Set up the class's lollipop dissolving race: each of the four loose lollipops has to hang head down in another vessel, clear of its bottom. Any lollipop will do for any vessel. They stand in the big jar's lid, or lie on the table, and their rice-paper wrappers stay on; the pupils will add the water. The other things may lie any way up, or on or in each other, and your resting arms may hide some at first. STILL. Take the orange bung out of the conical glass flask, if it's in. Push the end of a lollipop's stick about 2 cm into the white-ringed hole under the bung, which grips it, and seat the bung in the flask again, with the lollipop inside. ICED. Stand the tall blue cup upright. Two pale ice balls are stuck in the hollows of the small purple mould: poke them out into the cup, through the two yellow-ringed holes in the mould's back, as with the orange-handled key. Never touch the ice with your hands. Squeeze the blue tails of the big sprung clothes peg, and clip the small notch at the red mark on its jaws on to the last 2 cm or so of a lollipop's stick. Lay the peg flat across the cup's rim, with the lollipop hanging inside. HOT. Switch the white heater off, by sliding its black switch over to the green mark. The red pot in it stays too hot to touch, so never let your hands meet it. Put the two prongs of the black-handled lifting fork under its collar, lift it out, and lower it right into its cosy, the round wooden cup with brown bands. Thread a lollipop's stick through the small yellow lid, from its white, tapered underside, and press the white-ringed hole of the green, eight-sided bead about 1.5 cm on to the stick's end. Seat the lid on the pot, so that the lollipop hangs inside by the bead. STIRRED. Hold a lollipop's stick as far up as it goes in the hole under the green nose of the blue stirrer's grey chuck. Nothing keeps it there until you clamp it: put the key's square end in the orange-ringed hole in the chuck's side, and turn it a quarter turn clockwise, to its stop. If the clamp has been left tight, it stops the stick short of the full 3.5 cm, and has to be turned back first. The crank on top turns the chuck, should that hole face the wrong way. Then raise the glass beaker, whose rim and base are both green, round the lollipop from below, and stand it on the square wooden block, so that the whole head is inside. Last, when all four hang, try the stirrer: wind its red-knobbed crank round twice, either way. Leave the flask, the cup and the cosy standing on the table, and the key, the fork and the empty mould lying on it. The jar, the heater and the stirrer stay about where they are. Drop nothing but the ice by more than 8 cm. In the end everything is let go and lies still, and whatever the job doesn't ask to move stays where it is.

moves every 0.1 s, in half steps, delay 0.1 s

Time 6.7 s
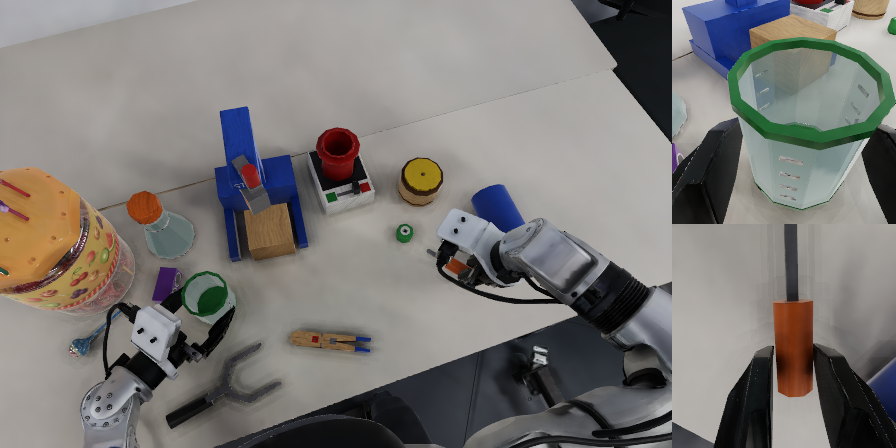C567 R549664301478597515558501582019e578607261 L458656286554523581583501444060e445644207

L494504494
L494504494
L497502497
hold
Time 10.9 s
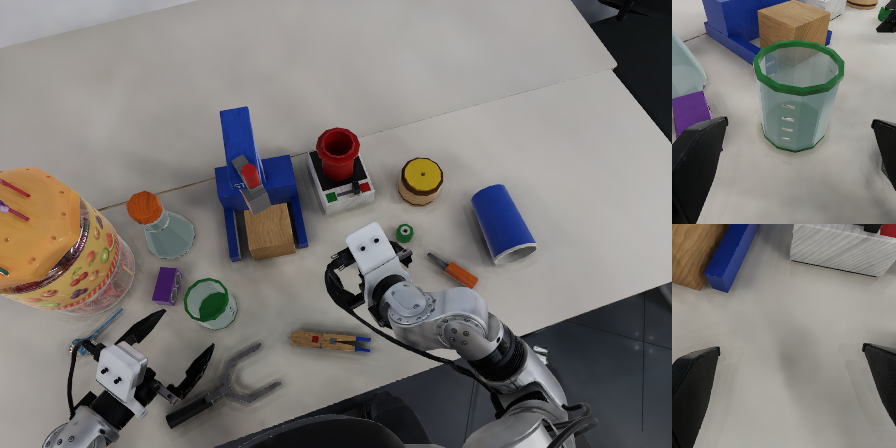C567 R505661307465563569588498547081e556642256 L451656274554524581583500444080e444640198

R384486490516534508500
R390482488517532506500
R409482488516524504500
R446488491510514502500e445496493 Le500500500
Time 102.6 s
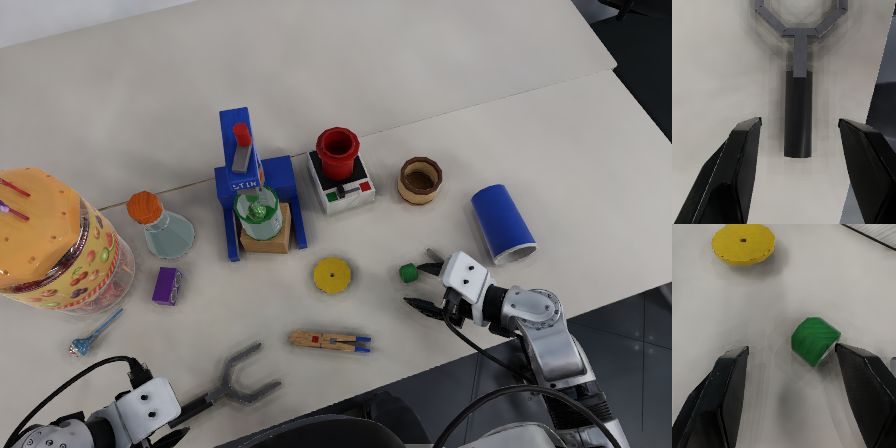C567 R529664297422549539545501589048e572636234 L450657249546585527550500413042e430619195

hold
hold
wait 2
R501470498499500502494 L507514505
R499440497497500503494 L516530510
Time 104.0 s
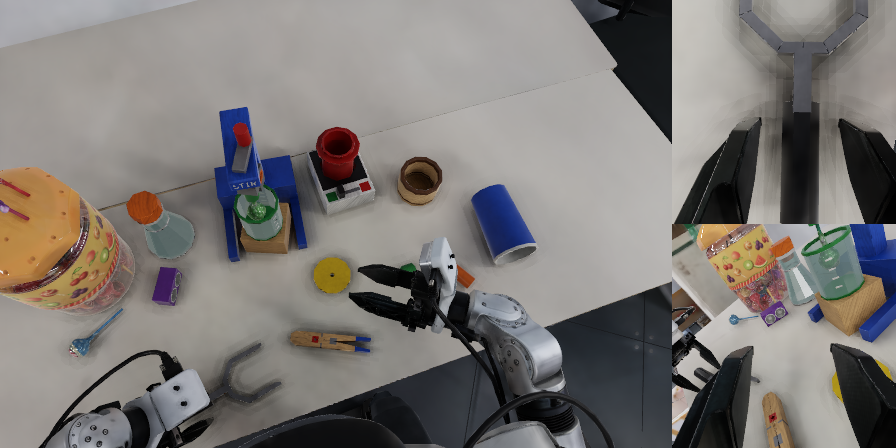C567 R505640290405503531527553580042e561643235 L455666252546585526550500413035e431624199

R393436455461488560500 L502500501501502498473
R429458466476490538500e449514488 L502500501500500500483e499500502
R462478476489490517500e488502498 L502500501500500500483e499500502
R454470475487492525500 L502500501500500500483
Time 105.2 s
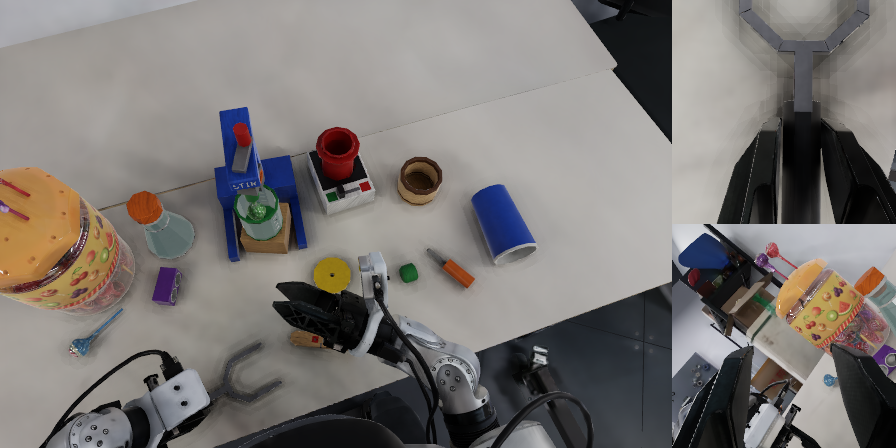C567 R483628283410470531495578562042e547649231 L455666252546585526550500413019e431624199

R488490487498494506500 L509426512505488470490
R490492488499494504500 L517422523508476443490
R490492488499494504500 L524426539512468421490
R490490488501494504500 L524428545514466416490
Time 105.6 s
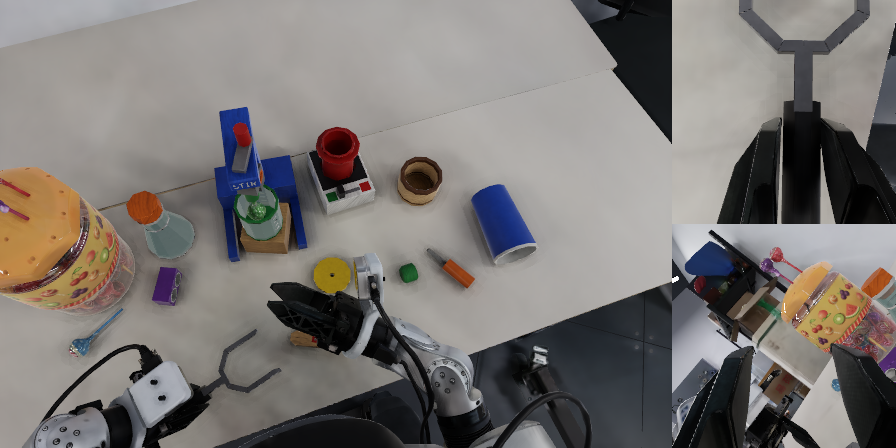C567 R482628283410468531493579560042e545649231 L457655254560573533556491418019e432625198

R491492490 L527432550515466412490
R494494494 L527434550515466412490
R497496497 L525434549515466412490
L522434551513466411490
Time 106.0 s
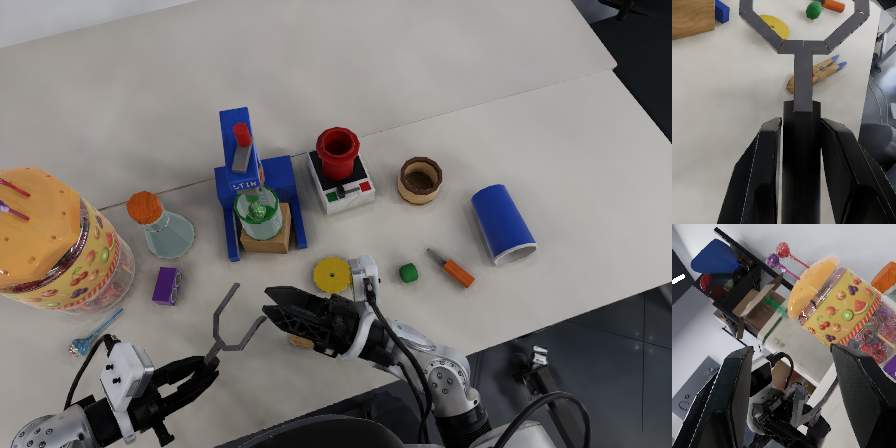C567 R481627282410467529491579560042e545649231 L462645263579531553562467428019e439636200

L520434550513468411490
L520434550513470411490
L518432549513470411490
L516430549513472411490
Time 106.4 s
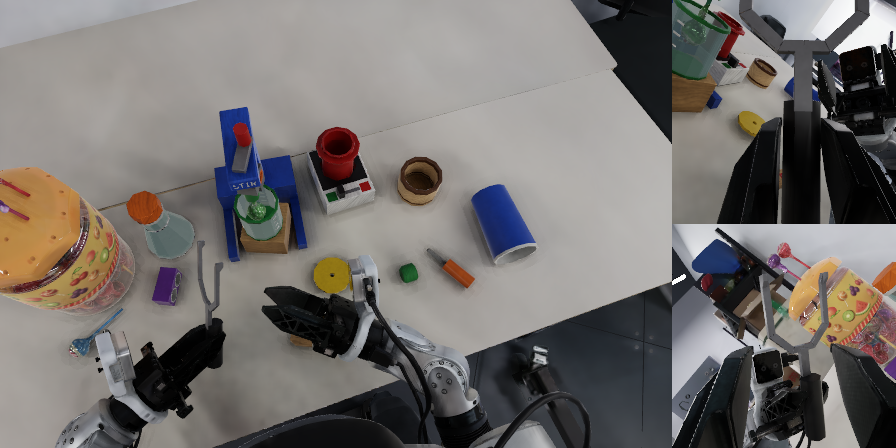C567 R481627282410467529490579560042e545649231 L465635272569485571552442437019e452646205

L515428548514472409490
Re501500498 L513450530510484442490e565514521
Re501500498 L510472512508496473490e518502502
Re501500498 L509486499506504496490e484498490
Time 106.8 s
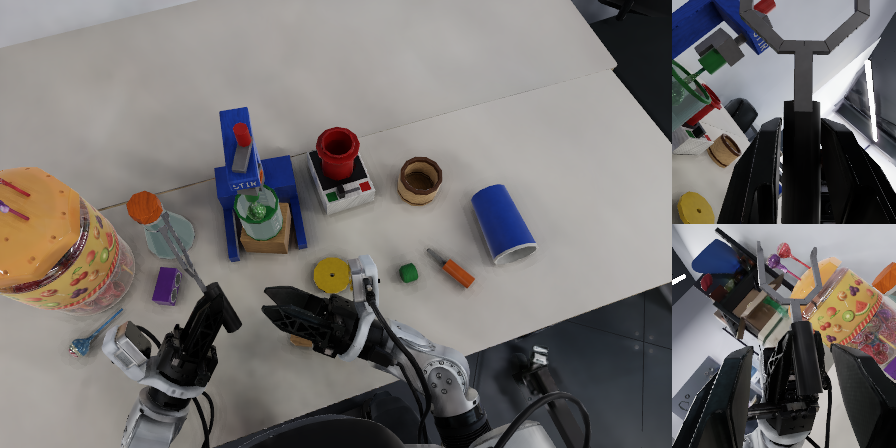C567 R481627282410467529491579560042e545649231 L467627279543456579534426441019e467652210

Re501500498 L513490498504506495490e488498491
L515466516509494465490
Re501500498 L515466516509494465490e539504510
Re501500498 L512474509507498475490e520502503
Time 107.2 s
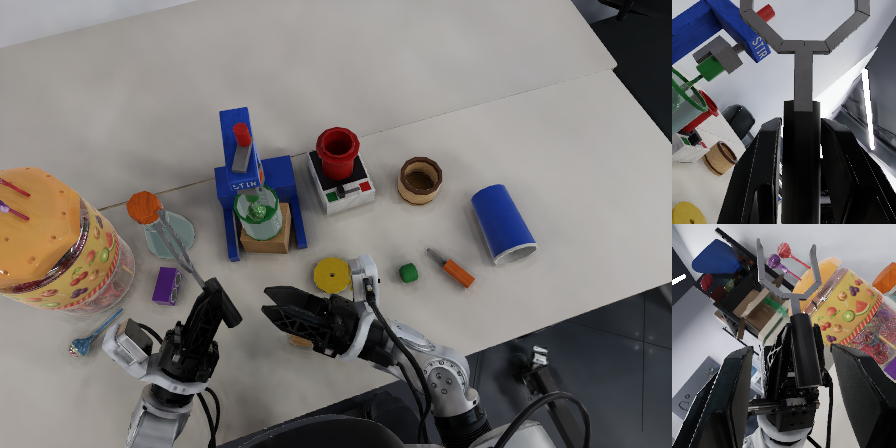C567 R481627282410467529491579560042e545649231 L467625281537452579528424441019e466651209

Re501500498 L507490498e484498490
Re501500498 L509492499503504497490e486498491
Re501500498 L509494499e487498489
L510476512506494472490
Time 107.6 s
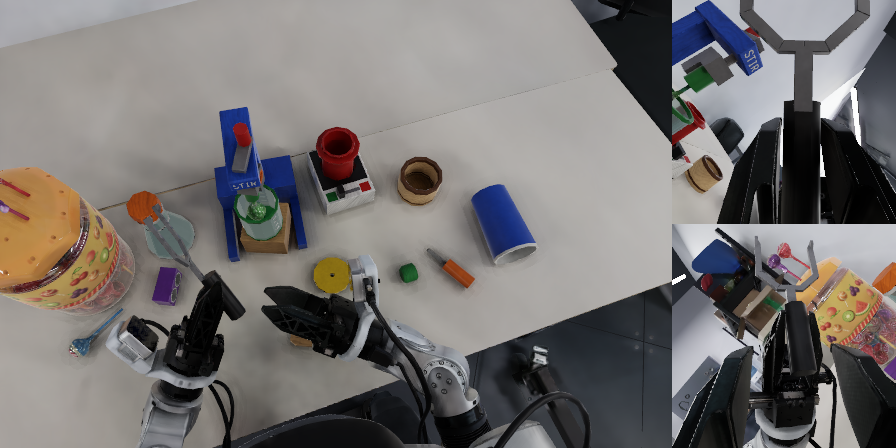C567 R481627282410467529491579560042e545649231 L468623282533449579525424440019e468651209

Re501500498 L506478513505494474490e524502504
Re501500498 L504482508504496482490e508500501
Re501500498 L504496499e480498491
Re501500498 L504498499e483498489
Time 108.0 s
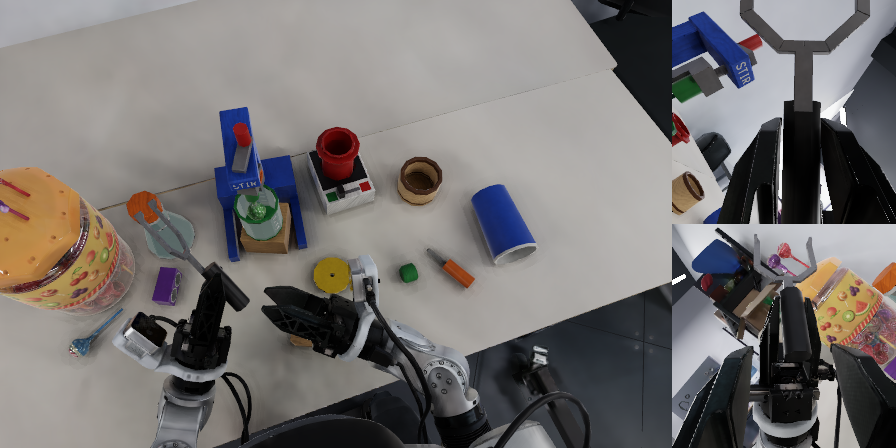C567 R481627282410467529491579560042e545649231 L468621283525444579519423439019e470652209

Re501500498 Le482498491
L503480514503494474490
L503482514503494475490
L503486510502496482490
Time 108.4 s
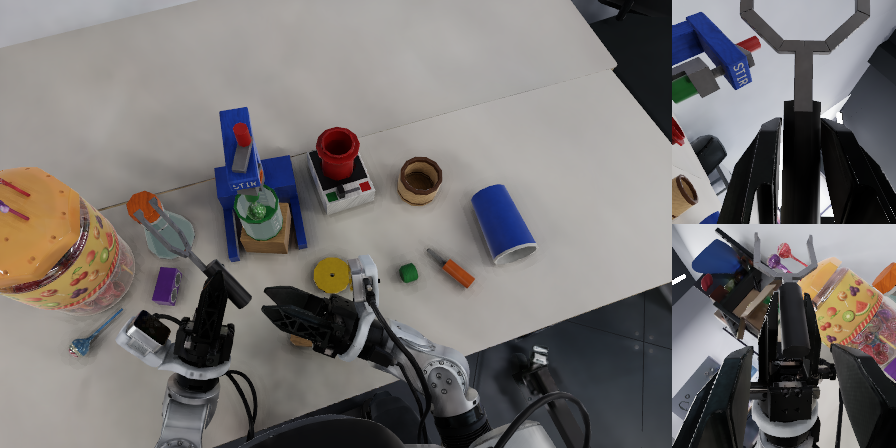C567 R481627282410467529490579560042e545649231 L469619285520442579514422439019e469651208

L504498501
L503496499
L503498499
L503498499
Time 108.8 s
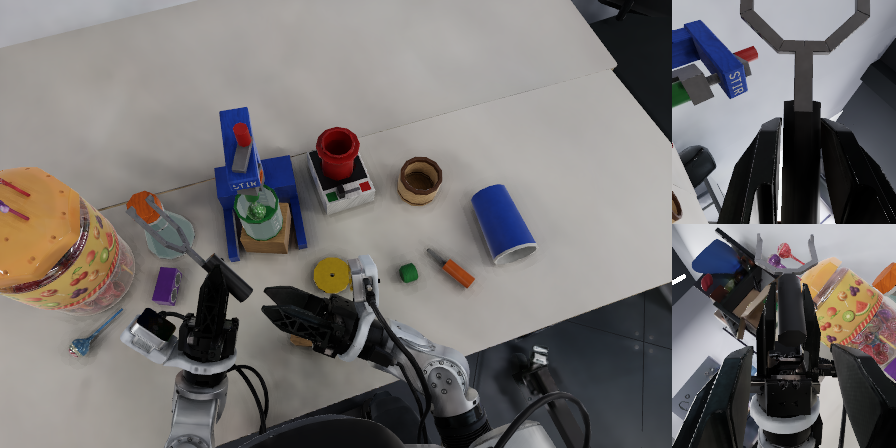C567 R481627282410467529490579560042e545649231 L469619285516441579512422439019e472652209

L503498499
hold
hold
hold
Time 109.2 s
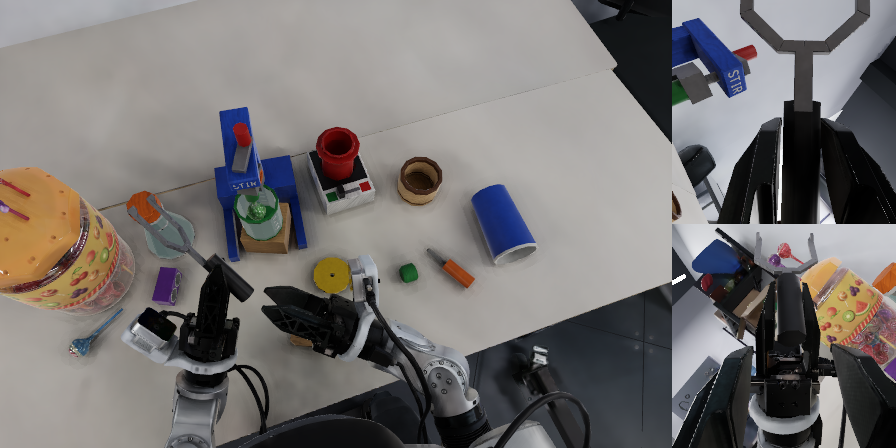C567 R481627282410467529490579560042e545649231 L469619285516441579512422439019e472652209

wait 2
Re506500500 Le500500500
R483494505
R483494505e498502510 Le500500500
R474492508497500501500
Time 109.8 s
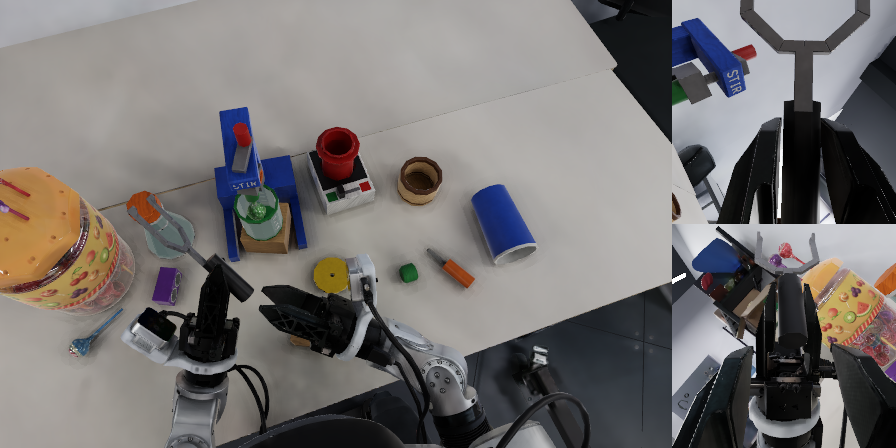C567 R480626282410466529490578561042e544649232 L469619285516441579512422439019e472652209

R483500505e498502510 Le500500500
R473494509
R483498507e499502515 Le500500500
R473494509
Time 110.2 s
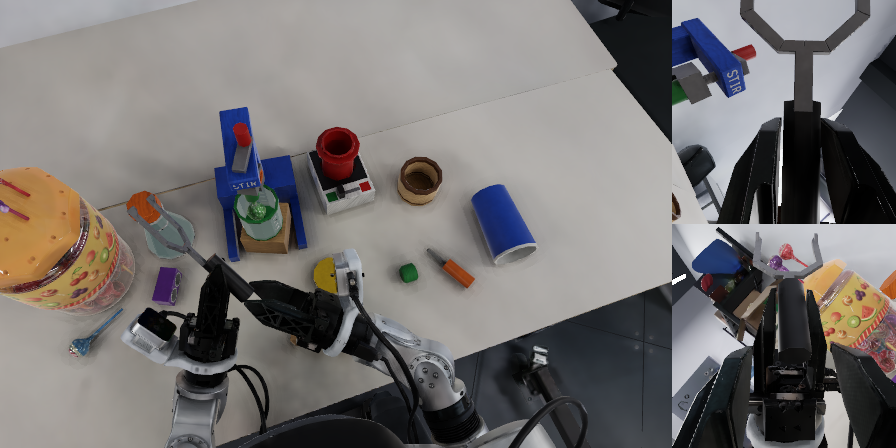C567 R476624283410466529490579561042e543650235 L469619285516441579512422439019e472652209

R476496508
R481496506e491502512 Le500500500
R485500505496502499500
R490502505
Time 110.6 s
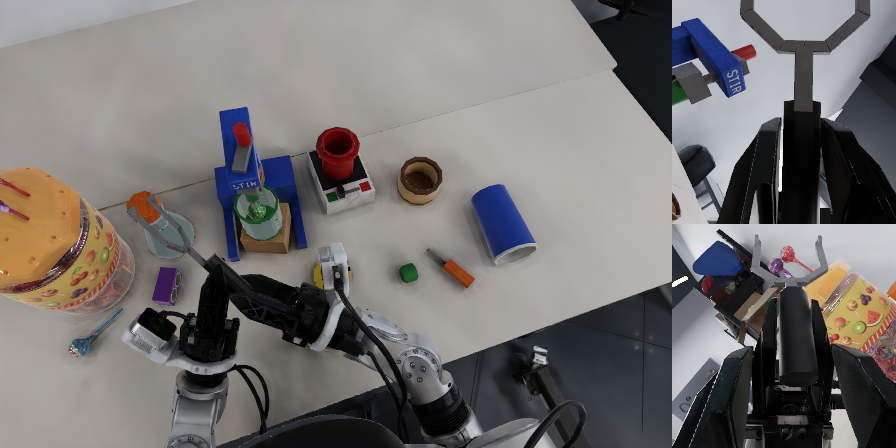C567 R472623284411466529490579561042e541650237 L469619285516441579512422439019e472652209

R492500504
R497502501500500500460
R497502501500500500460
R497502501500500500461
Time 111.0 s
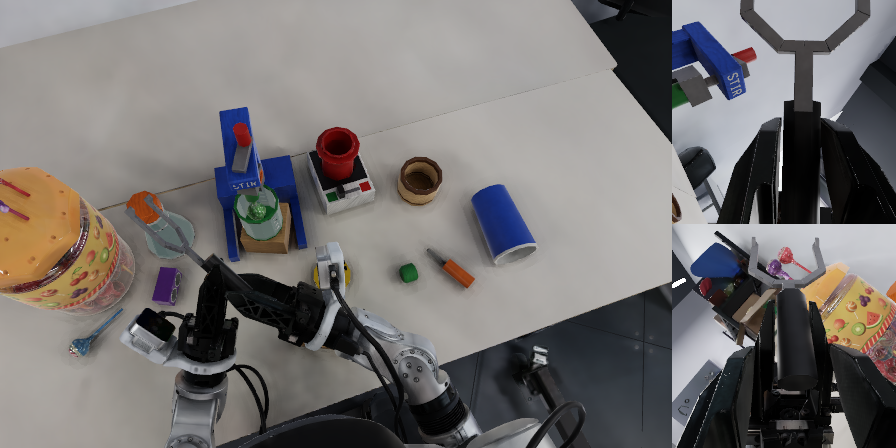C567 R472623285411466530490579560036e540650238 L468618285515440579512422439019e472652209

R497504501499500497468 L504500499
R498504499498498499482 L504500501
R498502499498498499482 L504500501
R498502499498500499482 L504500501
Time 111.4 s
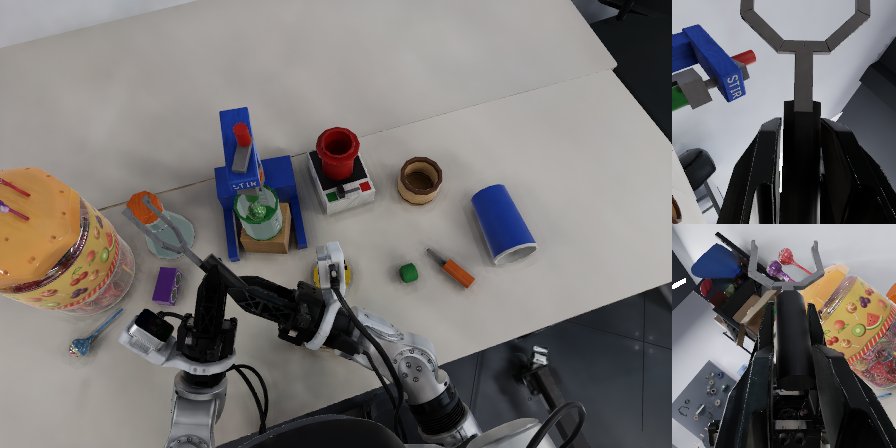C567 R472623285411466530490579560019e540650238 L468618285515440579512422439019e472652209

L504500499500502500516
L504500499500502500516
L504498499500500500513
R501496496
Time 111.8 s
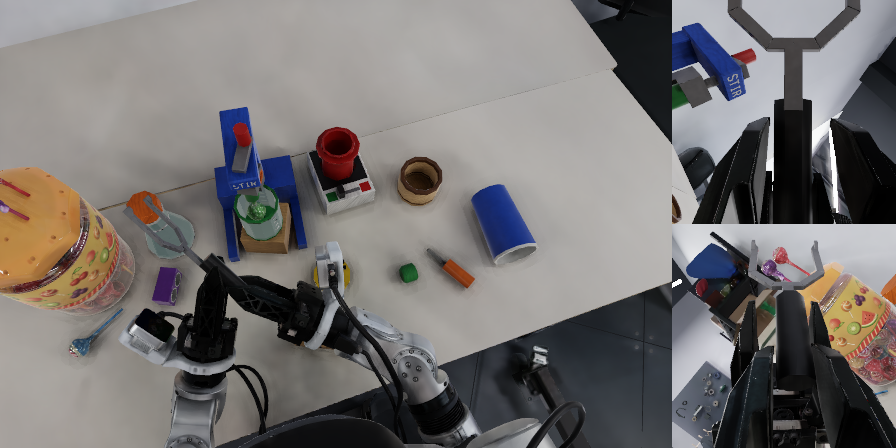C567 R471624285411467531492580559019e540650238 L468618285515440579512422439033e472652209

R499496496
R499498496
R499498496
R530516498509504486490 L494518481
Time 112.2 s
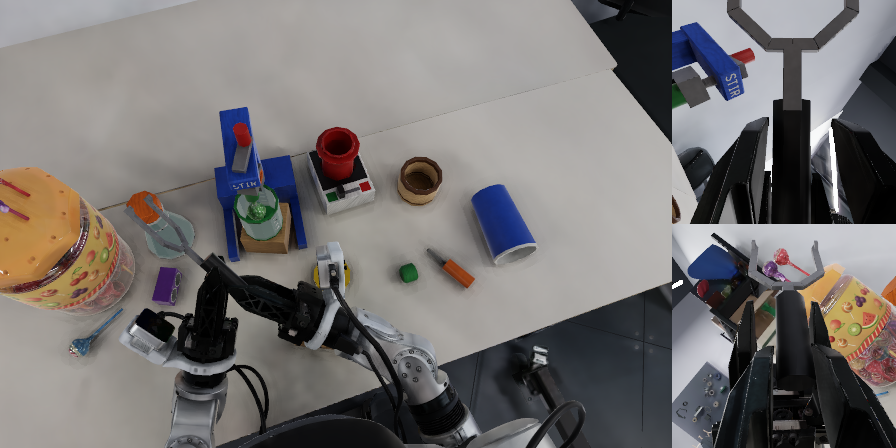C567 R472624285411467531491580560019e542650237 L469618285515440579512422439033e472651208

R564536500515510471490 L488532462
R598550510522518457490 L483536453501498503500
R617552523524526451490 L473528456504494501500
R625554537526530446490 L476512472504494501500
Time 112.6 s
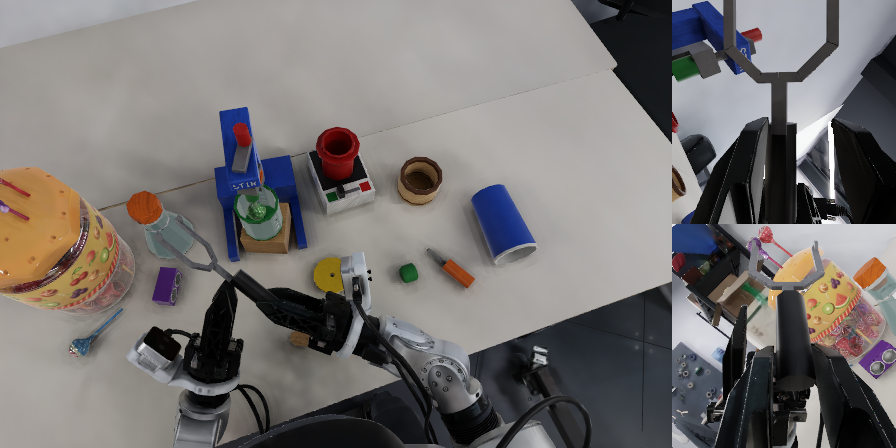C567 R482631283407481532507575565019e551648234 L470623279519442579510421439033e472651203

R624548539529530444490 L481508489502494501500
R623544559532532441490 L484500496502494501500
R622544574533534438490 L484500498500494500500
R619542590534534436490 L484502498500492500500
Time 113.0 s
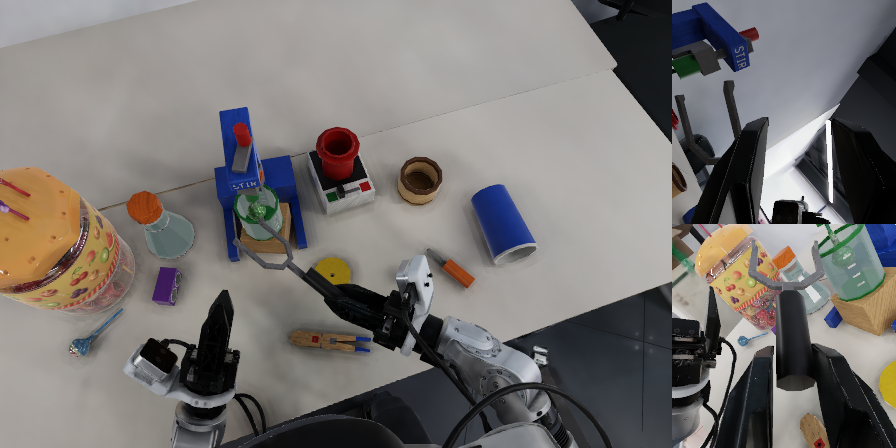C567 R501640288410507543539558572019e565641230 L469625277519441578510422438033e472650201

R620548597531536432490 L484500498500492500500
R614542601530536434490 L485500499500494500500
R610532602532534435490 L492500499
R594518592530530447490 L496498499
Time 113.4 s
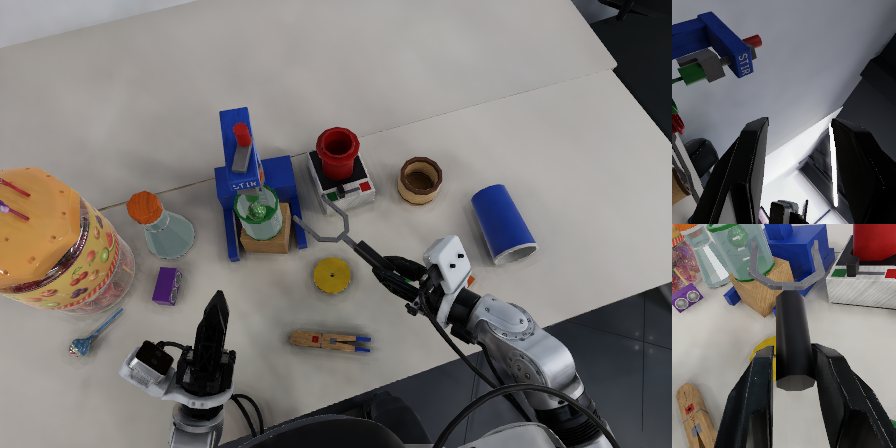C567 R518649301425531558565527571019e571636234 L467625277517441579512422439033e472650201

R581508581526526456490
R557496555520518475490
R539492533514512486490
R527488520509508493490
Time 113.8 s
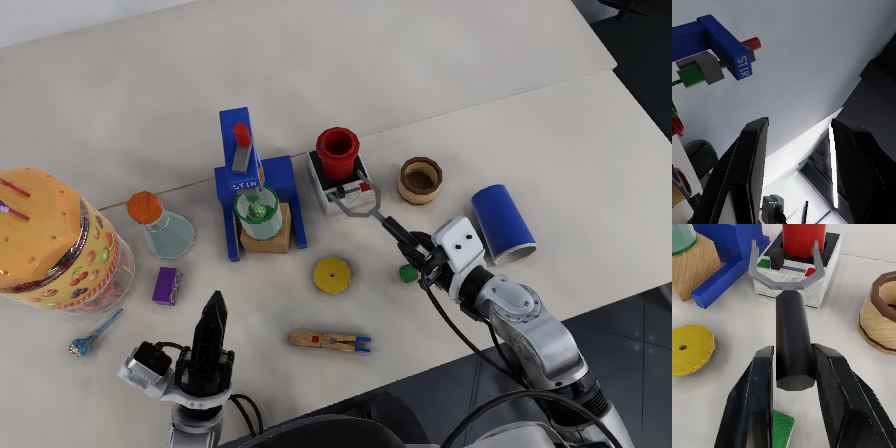C567 R526652310437539568575506566019e572635238 L467625277517441579512422439033e472650201

R524486517508508495490
R524486517508508495490
R522486516508506495490
R519486513508506496490
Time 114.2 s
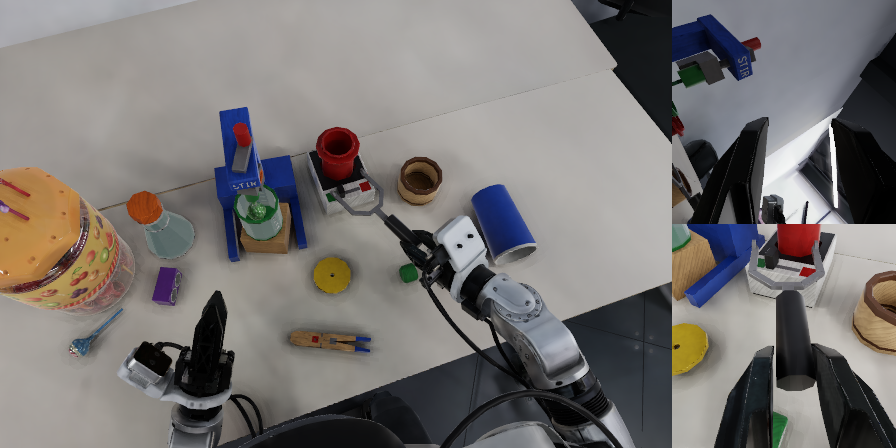C567 R527652311439539569576504565019e572635238 L467625277517441579512422439033e472650201

R514492509505504498490
R509496505
R503498503
hold
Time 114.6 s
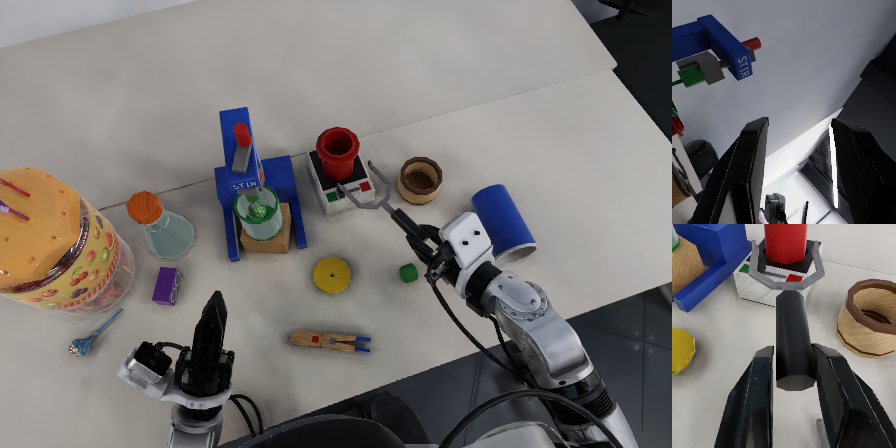C567 R529650312440537571577502564019e573635238 L467625277517441579512422439033e472650201

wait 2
R490498511502500501490
R481494523506500500490
R469498533
R466506535
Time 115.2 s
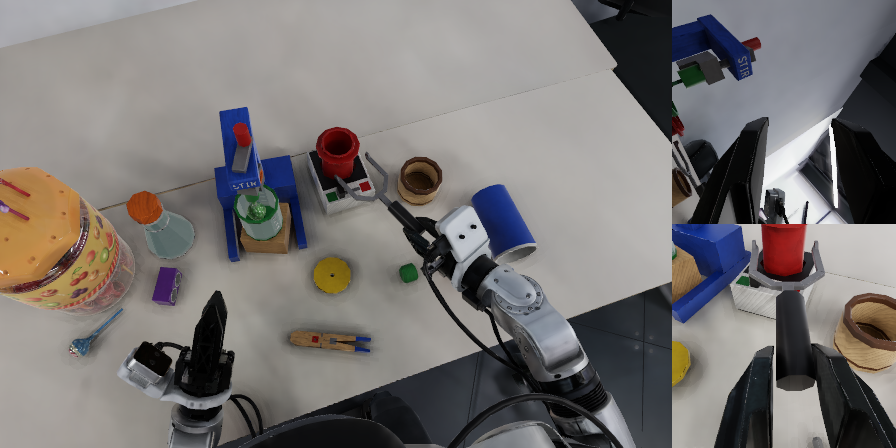C567 R527649315440535572577500564019e572635241 L467625277517441579512422439033e472650201

R463508538
R466512536
R466512536
R466512535
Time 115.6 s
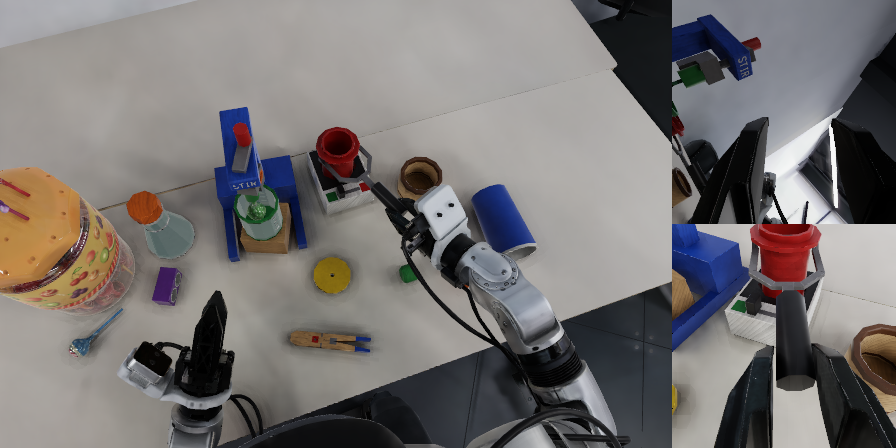C567 R521648323440534573577499564019e568637249 L467625277517441579512422439033e472650201

R475512521
R489510507
R494506498
R494494500
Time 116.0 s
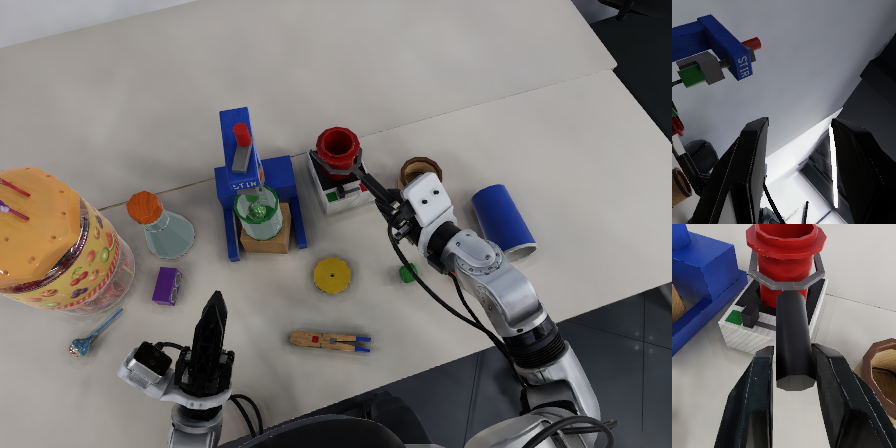C567 R518650326441536572577499564019e566638254 L467625277517441579512422439033e472650201

R494486498
R494478498
R494470500
R494470500
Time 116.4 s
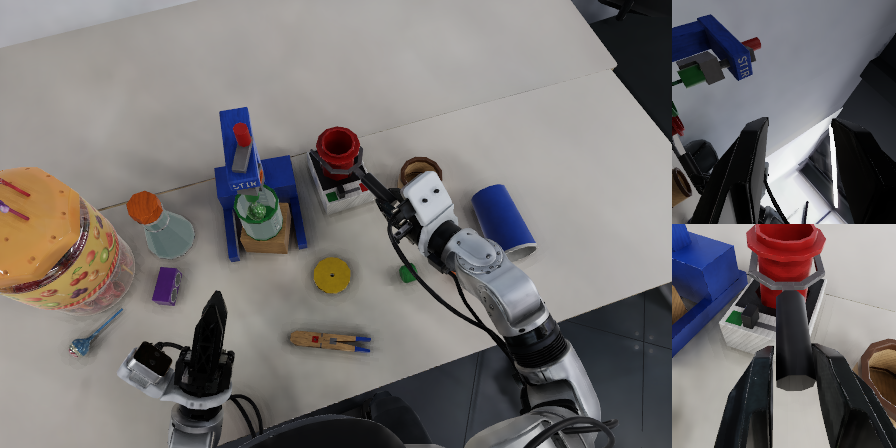C567 R518648326441537572577499563019e566637254 L467625277517441579512422439033e472650201

R494472500
R496472499
R496470501
R496478499
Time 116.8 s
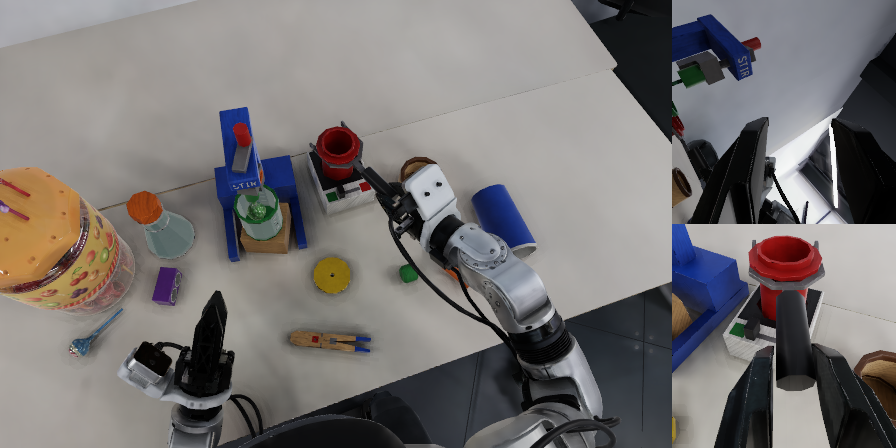C567 R518644326441537572577499563019e566636256 L467625277517441579512422439033e472650201

R494482500
R494488500
R494490500
R494490500
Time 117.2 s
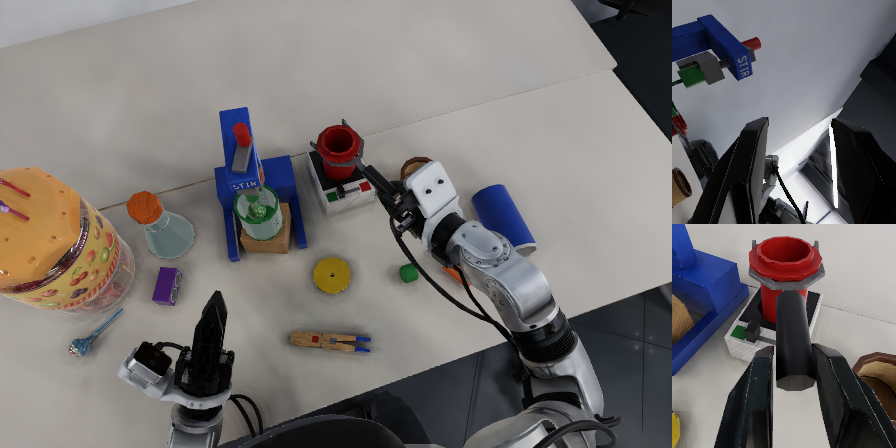C567 R519643326442537572577499563019e566636257 L467625277517441579512422439033e472650201

R494490500
R496492501
R497496501
hold
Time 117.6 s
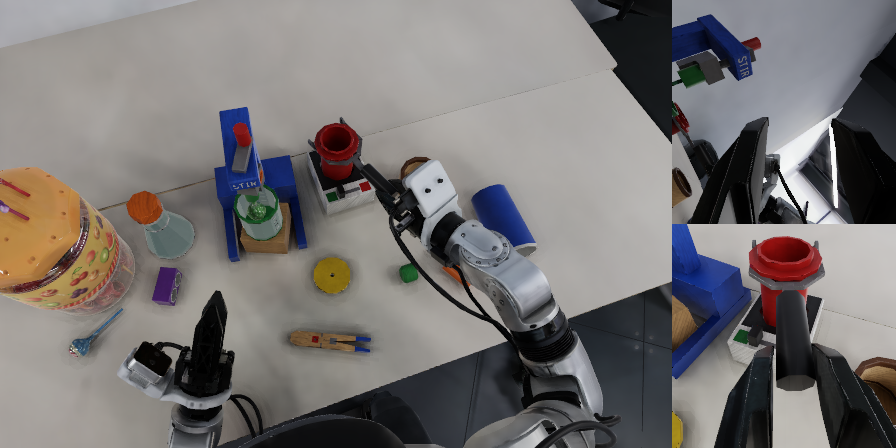C567 R518642326441536572577499564019e566636257 L467625277517441579512422439033e472650201

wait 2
R500476500
R500452500
R517444493497508501490
R537452486496516501490
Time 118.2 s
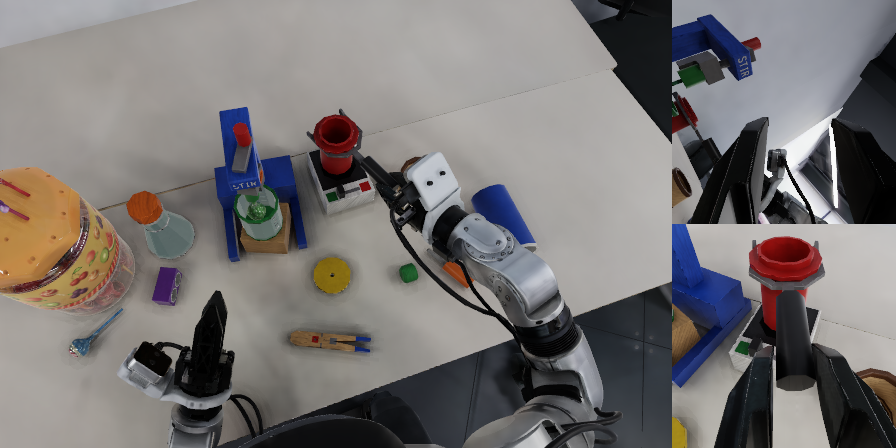C567 R518637326441535573577499563019e566635259 L467625277517441579512422439033e472650201

R561476478496524501490
R573490473498526499490
R561500479500520500490
R554500481500518500490
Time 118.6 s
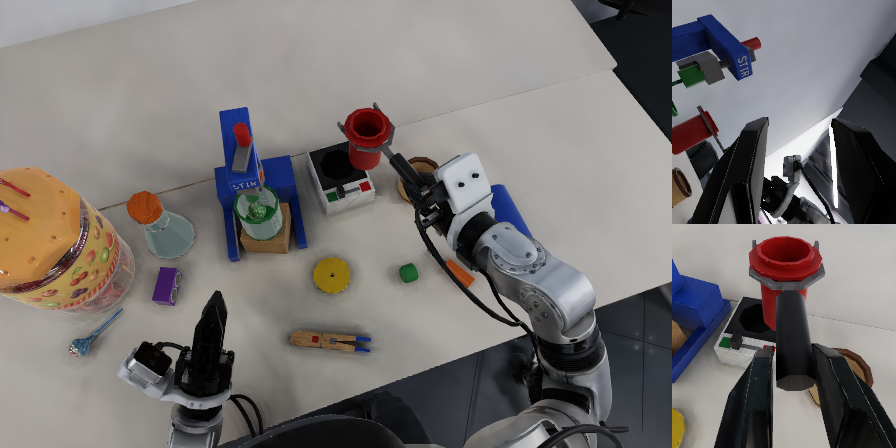C567 R528632323451536579585499553019e568634256 L467625277517441579512422439033e472650201

R549502482499518502490
R550506480497520501490
R540506483497516501490
R533508486498512499490
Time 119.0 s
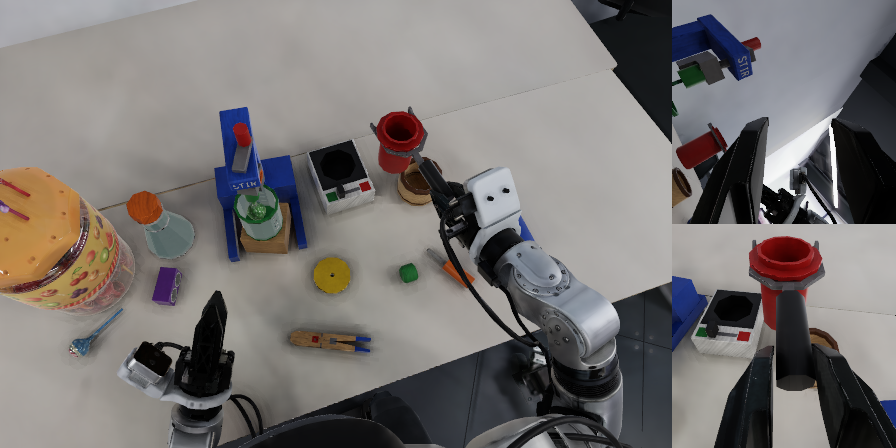C567 R536632320460536584590500543019e570635250 L467625277517441579512422439033e472650201

R528512487497510501490
R523512489497510501490
R520508492499510502490e509496476
R517510493498508499490e511494476
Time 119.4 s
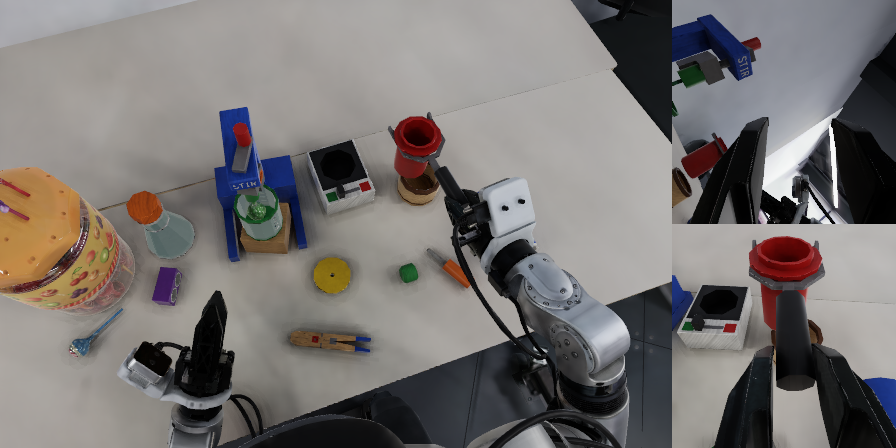C567 R541632318465535587593500537019e571636246 L467625277517441579512422439033e472650201

R516510491498506499490
R513510492497506501490
R511508493
R508508496
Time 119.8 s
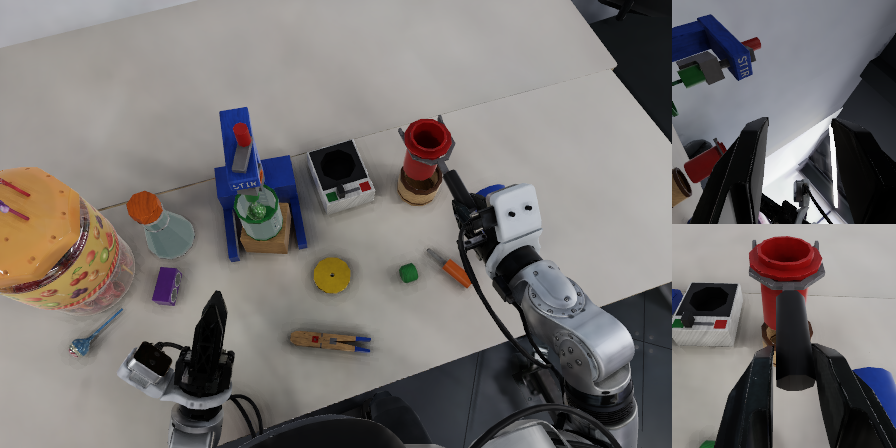C567 R543633317468536588594499535019e572635243 L467625277517441579512422439033e472650201

R503508497
R503510497
R503510497
R503510497
R503508497
